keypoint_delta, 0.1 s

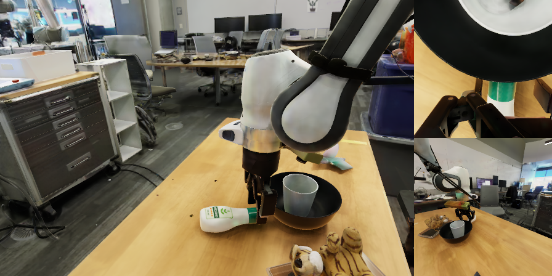R 93 397 444, -3 100 -2, 13 -1 -99, 60. Camera 433, -2 42 91, 100 5 0

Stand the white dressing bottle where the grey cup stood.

R494518503496498497496500506
